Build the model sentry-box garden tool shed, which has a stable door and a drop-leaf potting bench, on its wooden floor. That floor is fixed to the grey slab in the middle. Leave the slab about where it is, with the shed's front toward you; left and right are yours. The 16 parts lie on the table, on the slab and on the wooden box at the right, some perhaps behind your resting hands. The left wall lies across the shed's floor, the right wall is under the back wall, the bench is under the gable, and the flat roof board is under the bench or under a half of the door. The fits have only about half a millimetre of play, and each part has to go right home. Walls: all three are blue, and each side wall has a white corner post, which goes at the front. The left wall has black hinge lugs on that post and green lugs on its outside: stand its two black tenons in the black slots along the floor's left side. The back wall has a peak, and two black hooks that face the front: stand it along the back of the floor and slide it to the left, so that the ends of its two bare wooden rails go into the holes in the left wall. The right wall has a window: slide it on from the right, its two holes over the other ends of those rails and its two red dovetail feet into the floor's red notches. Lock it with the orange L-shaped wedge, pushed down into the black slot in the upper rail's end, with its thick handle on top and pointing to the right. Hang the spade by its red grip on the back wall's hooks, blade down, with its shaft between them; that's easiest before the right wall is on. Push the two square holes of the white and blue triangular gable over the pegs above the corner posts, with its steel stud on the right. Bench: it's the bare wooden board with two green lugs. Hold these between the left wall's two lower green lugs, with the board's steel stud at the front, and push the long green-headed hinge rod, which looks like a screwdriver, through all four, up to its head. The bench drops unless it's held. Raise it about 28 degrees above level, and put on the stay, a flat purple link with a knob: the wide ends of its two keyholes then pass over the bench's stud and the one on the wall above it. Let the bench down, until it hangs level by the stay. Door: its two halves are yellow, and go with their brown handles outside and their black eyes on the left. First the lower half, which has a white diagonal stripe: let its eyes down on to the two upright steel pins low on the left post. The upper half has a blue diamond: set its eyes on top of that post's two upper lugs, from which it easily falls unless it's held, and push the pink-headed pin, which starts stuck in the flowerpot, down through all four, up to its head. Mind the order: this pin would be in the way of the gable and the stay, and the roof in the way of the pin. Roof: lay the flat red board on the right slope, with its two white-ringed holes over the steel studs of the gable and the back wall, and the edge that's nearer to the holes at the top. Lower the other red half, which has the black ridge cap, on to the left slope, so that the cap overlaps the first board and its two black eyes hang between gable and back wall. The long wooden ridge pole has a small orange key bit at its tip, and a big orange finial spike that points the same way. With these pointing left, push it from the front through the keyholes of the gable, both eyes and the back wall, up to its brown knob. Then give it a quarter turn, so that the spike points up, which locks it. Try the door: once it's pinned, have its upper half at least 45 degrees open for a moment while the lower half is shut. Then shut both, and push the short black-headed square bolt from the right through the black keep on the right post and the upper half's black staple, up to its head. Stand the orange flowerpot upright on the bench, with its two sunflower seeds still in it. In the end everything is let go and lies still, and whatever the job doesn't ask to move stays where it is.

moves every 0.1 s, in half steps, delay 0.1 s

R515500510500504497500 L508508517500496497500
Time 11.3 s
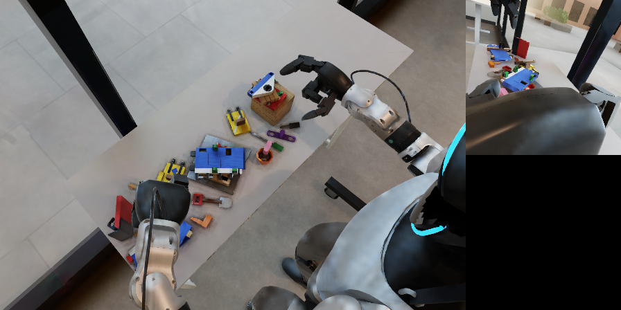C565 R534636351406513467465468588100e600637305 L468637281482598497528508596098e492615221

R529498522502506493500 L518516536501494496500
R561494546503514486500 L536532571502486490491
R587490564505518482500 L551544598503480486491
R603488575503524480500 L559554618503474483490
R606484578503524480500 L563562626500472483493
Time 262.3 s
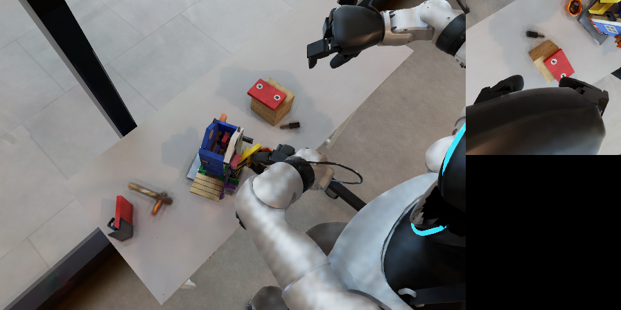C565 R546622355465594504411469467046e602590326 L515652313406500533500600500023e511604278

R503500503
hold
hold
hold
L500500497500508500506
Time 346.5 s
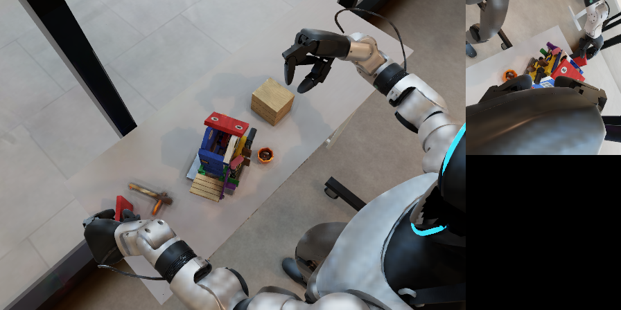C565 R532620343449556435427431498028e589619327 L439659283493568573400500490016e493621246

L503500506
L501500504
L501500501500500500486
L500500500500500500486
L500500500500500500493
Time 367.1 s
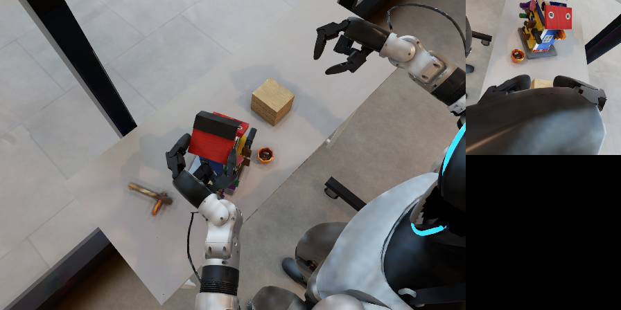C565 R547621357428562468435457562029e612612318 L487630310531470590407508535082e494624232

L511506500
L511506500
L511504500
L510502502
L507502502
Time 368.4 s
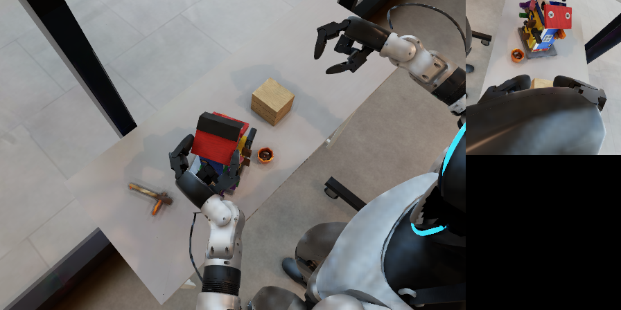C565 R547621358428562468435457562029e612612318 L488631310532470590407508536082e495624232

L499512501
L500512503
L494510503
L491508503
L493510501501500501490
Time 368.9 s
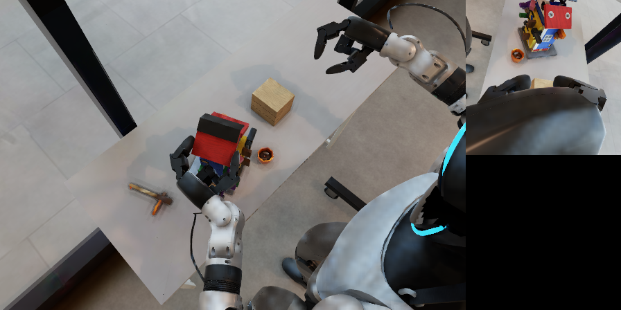C565 R547621358428562468435457562029e612612318 L488633310532470590407508536082e495625232

L497512503503500503490
L500514500503500509490
L501518499503498511490
L501514499504500510490
L500514500503500506490
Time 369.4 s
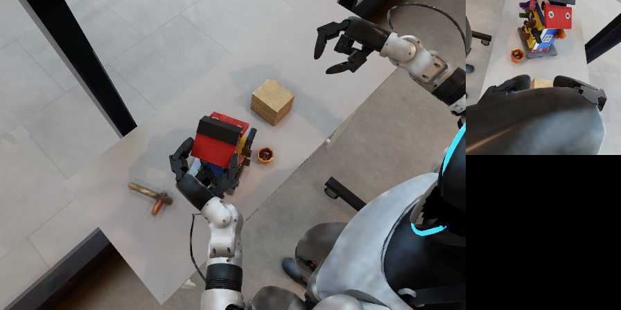C565 R547621358428562468435457562029e612612318 L488636310533470589407503536082e497627233

L500516500
L501512501
L501514501
L501514501
L500512500
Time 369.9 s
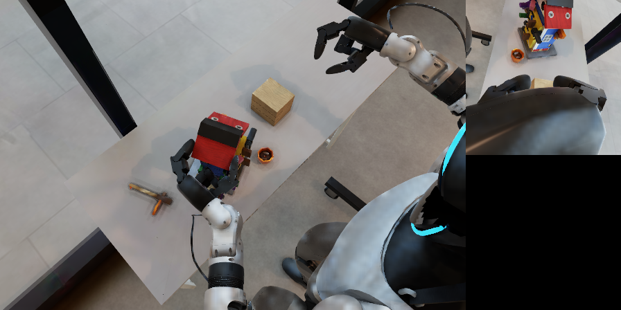C565 R547621358428562468435457562029e612612318 L488639310534470589407501536082e498628233

L500506500
hold
hold
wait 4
L500502500499500501520
L500502500499500501520
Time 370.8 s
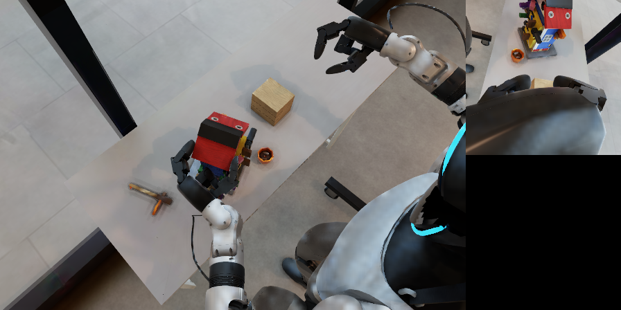C565 R547621358428562468435457562029e612612318 L488639310534469589407501536082e498629234

L500502500499500501516
L500500500500498500510
L500500500500498500507
L500500500500500500506
L500500500500500500505
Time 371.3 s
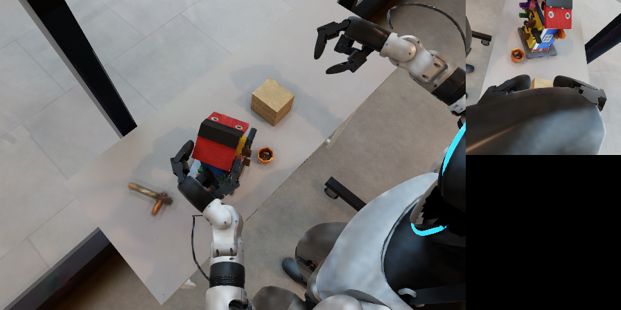C565 R547621358428562468435457562029e612612317 L488640310534470589406501535091e498629233

hold
R495498489513494502500 L497496491
R490496479524486502500 L493494484
R478492452551468504500 L484488469496502501500
R469486433569456505500 L472484457490504504500
R463486416586446506496 L451494450467510515486
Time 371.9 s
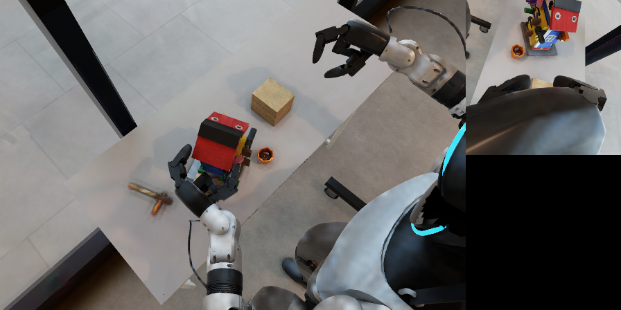C565 R545620353430566473430446546029e613613317 L486639307535473590407500536092e497626231

R459488409592442506500 L436508451447514526486
R461492407593440504500 L422534453423516535460
R461492405592440503500 L414562455406514541460
R461492405593440504500 L400590449397504544460
R462492406592442506500 L398610446395494546463
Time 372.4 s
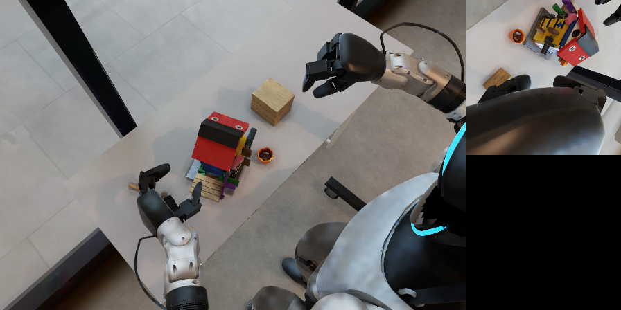C565 R537617333434575495429436471029e611615317 L471642297546527585413497548055e489612226

R463496410589444503500 L399626442400482544475
R466498413585446501500 L406626443407478542487
R473500432565458501500 L420594452433478534500
R481506449545470501500 L437568458453480526500
R492508472521484499500 L458530471477486517500
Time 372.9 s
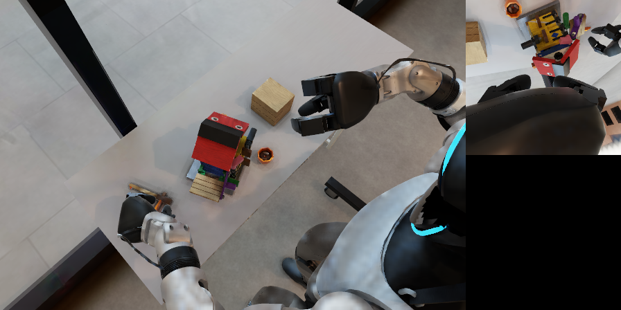C565 R531615317430570514451468419029e605615322 L457664290528580553410503544025e488612240

R497508486507492499500 L471508481488492511500
R499506493 L482496490496496507500
R499504496 L487494496
R499504496 L489494497
R499502496 L489494497
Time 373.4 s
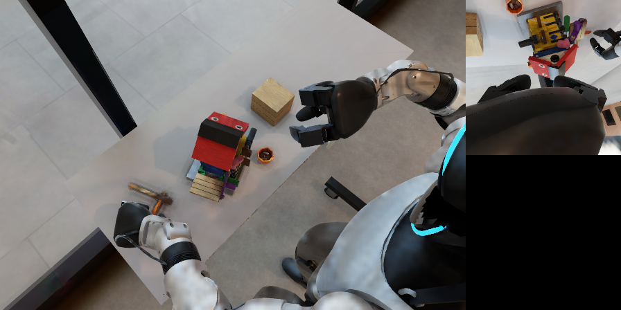C565 R530616314429568517457476413029e604614323 L453668287520587546408501539025e489614243

L490494498
L494496500
L497498500
hold
hold
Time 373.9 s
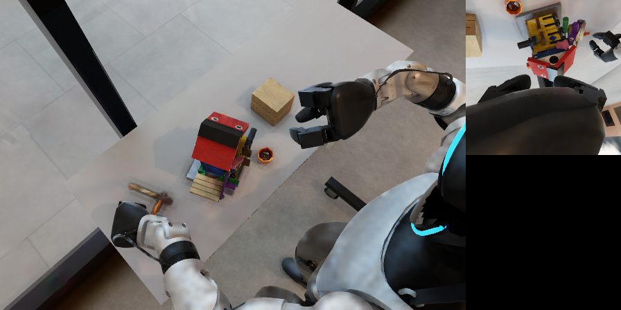C565 R530617314429569516457476413029e604615323 L452667287519587545408500538025e489614243

L501510504
L503520509
L504532513
L508540514
L507532507
L497520497
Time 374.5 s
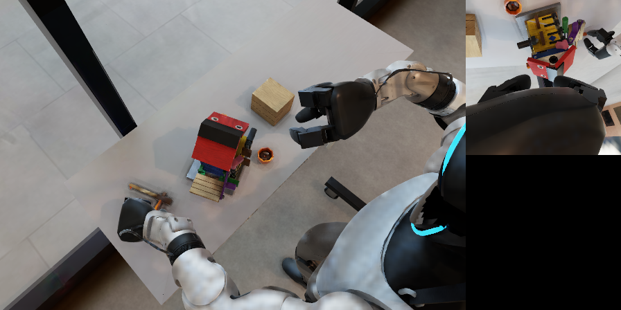C565 R530616314429569516457476413029e604615323 L453671290519587546408499539025e492617248

L501518499
L507518502499502496487
L500514494499500499487
L500508494499500499489
L504508496499500499494
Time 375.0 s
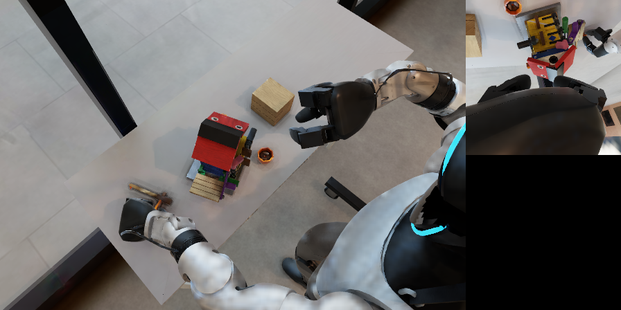C565 R530616314429569516457476413029e604615323 L452674291518587546407499538014e495620251

L506506497
L506506497
L503504497
L500504497
hold
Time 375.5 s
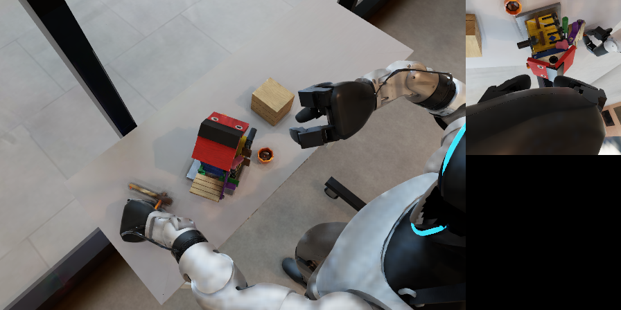C565 R530616314429569516457476413029e604615323 L453675290518587546407500538009e495620251

L501502499500500500493
L503500500500500500493
hold
hold
hold
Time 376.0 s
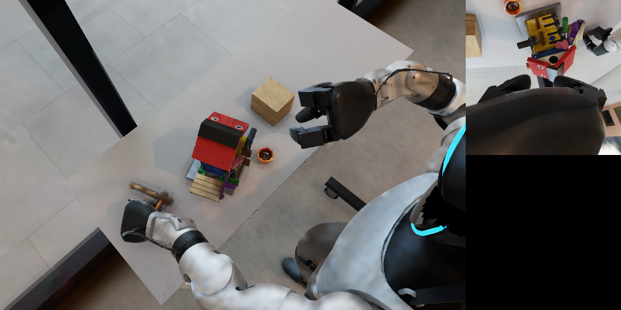C565 R530616314429569516457476413029e604615323 L453675290518587546407500538004e495620251

hold
L497494500
L497488500
L499476501
L499464504
L504472510
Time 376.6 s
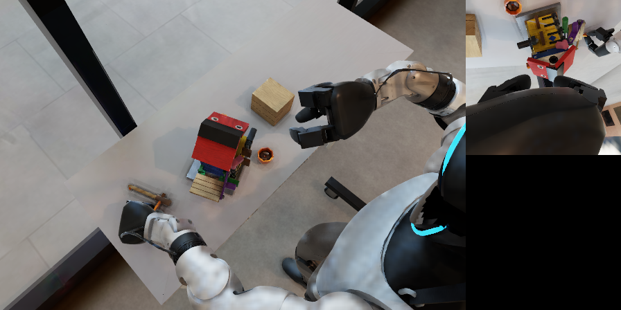C565 R530616314429569516457476413029e604615323 L452673289518588545407500537004e493619249

L507486513
L503494509
L498494507
L498492507
L498492507
L500494506
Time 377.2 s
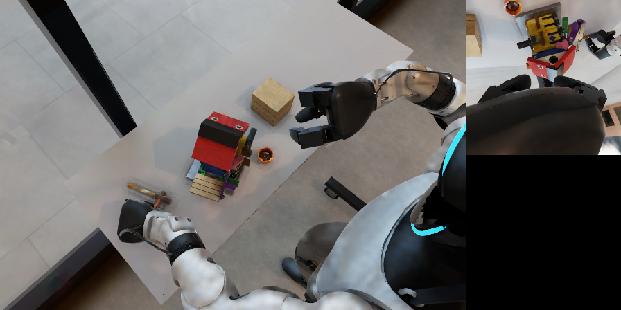C565 R530616314429569516457476413029e604615323 L453671289518587545407500537003e492617248

L499496504
hold
hold
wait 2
R487502490 L503492500501502499500
R476504481 L503482497
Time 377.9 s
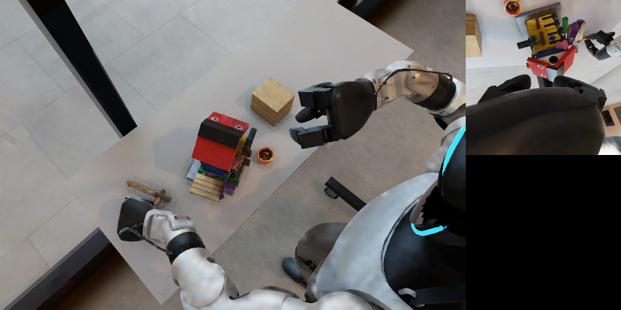C565 R530617314429569516457476413029e603615323 L453670290518587546407500538003e491616247

R451506458500500500506 L517452489514502492500
R433512442501502499506 L531428486524502488500
R423516432501502496505 L567406494539506477500
R425520436502502493500 L590398502549510470500
R443520450503502494500 L603392506554508470500
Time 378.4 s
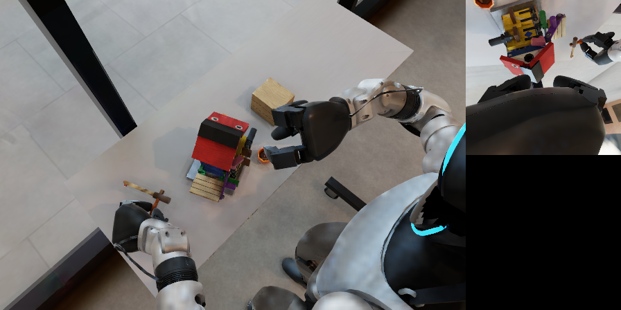C565 R517616303428568515458475413029e590621326 L457657285524578557407501538003e488610234

R460518467503504494500 L611394517560508470500
R480512488 L623404529560510470500
R490504496 L623406532560508470500
L622422537554506473500
L618434539550506474500
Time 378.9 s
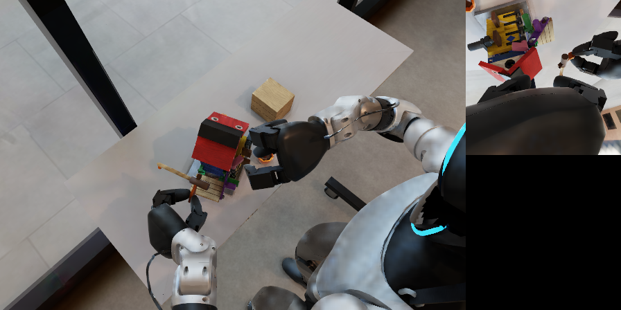C565 R510619297431570516456477413030e579625325 L481640288541543580410505543003e490605219

L590454533537504481500
L566468522527502485500
L532484510513500493500
L516492502507500496500
L507498499
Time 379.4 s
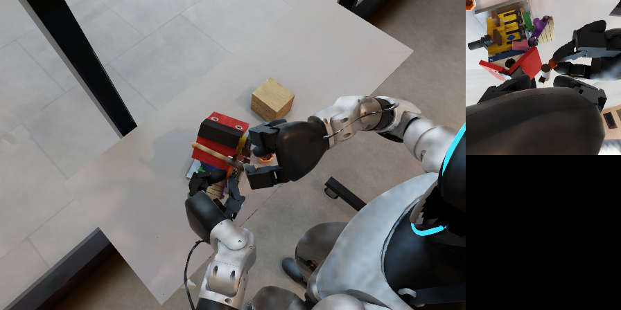C565 R510619298430570517456477413030e579625325 L496632294546519586412505546003e490610220

L506498497
L504500499
L504500499
hold
hold
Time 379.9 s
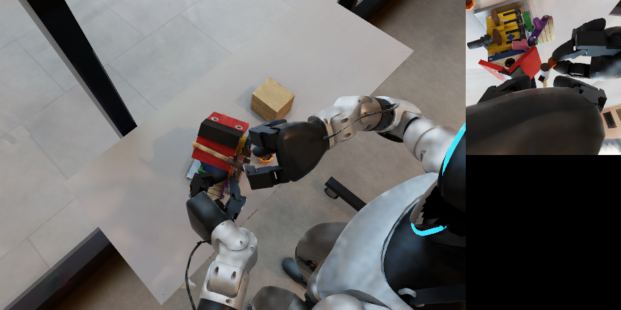C565 R510619298430569517456477413030e579625325 L497632294547518587412505546003e491610220

hold
hold
hold
R496506499
R493512498501498499500
R486526500
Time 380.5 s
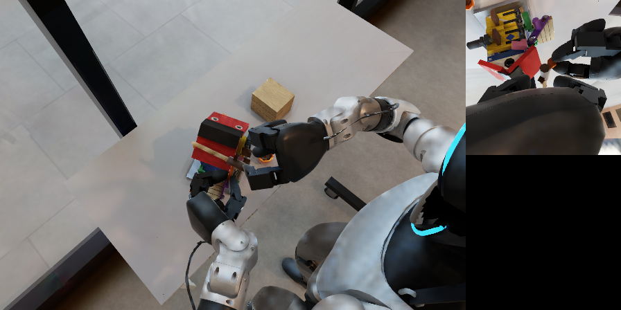C565 R509619297430569517456477413030e579625325 L497632294547518587412505546003e491610219

R483536503503500497500
R486534503
R490532504
R494520503500500497484
R497512503500500497484
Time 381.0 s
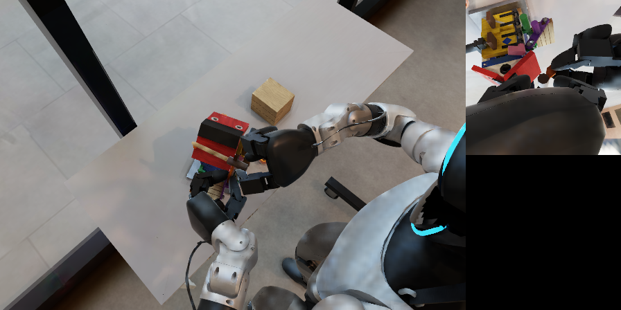C565 R506624297430569518456478413029e578627324 L497632294547518587412505546003e491610219

R500506500500500497489
R500504500500500497495
hold
hold
hold
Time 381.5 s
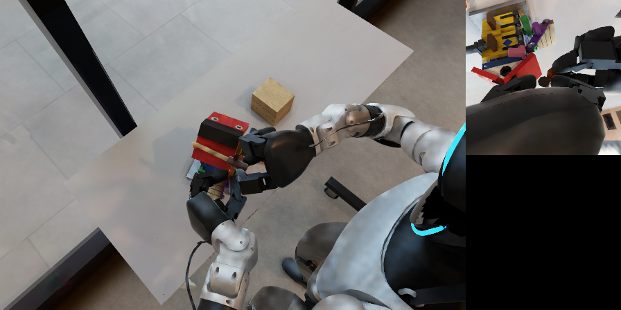C565 R506625297431570518456479413018e578627324 L497632294547518587412505546003e491610219

R500502500500500500484
R500500500500500500484
R500500500500500500491
R501500499500500500492
R500500500500500500492
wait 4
L500500500499500501530
L500500500500500500530
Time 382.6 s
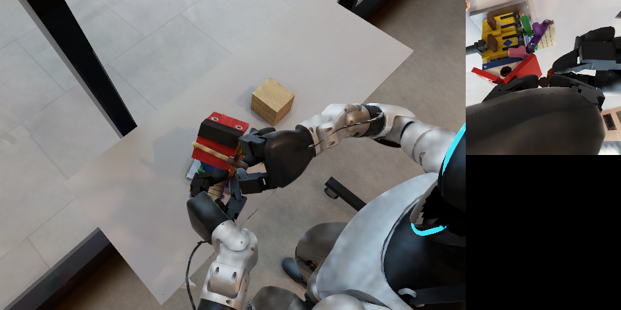C565 R506625297431570518456479413013e578627324 L497632294547518587412505547004e491610220

L500500500500500500523
L500500500500500500515
L500500500500500500510
L501500499500500500508
L501500499500500500506
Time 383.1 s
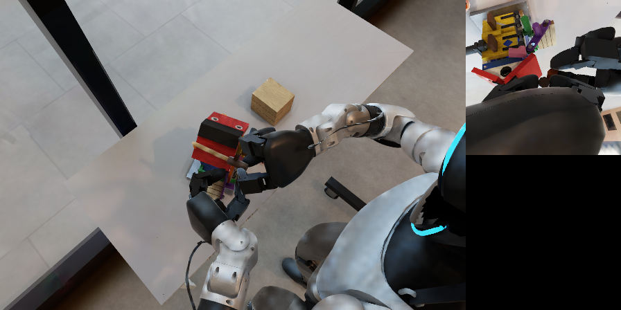C565 R506625297431570518456479413013e578627324 L497632294546518587412505546022e491610220

L500500500500500500505
L499500499500500500505
L499500499500500500505
L496496493500500500505
L492494489
L483484474499500501500
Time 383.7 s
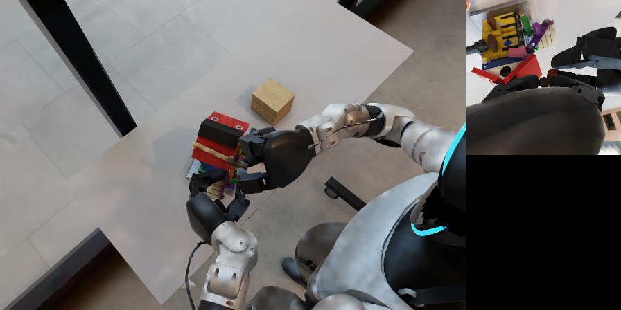C565 R506625297431570518456479413013e578627324 L496632293546518587412505546024e491609218

L479478464
R511496503496498501492 L456476448490500507500
R520492506493498501492 L440476441486500511500
R530484510490496504492 L415480429477498519500
R532480510489494505492 L399484422473496524500
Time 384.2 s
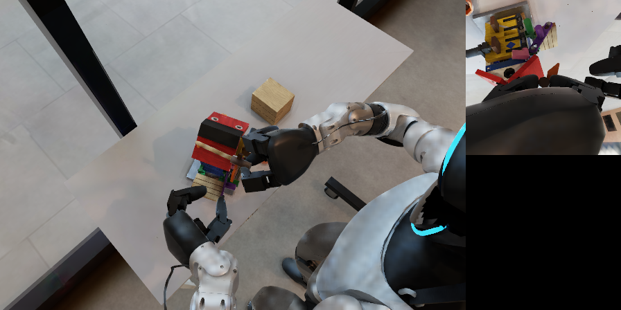C565 R508625298431571516457478413013e580626324 L487628282544529585411502546024e494596210

R541480513483494505492 L390486417470496526500
R546478516479494507492 L384486415468498531500
R548478518477492508492 L388486416468498531500
R546478516479492510492 L388488416468496531500
R542484515477494511492 L412492432473494524500
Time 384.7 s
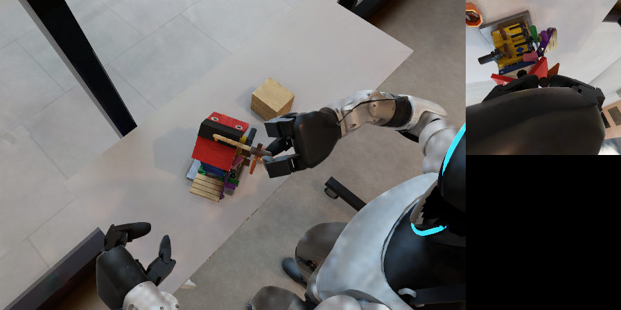C565 R518622302428570504461465415013e591624324 L464624265535555576411494546024e499583206

R539488512477496511492 L433494448481494518500
R538492513479496512492 L462494470490496510500
R537494515479496512492 L479496484497496506500
R535496516477496511492 L490498493
R534498515477496511492 L492498494
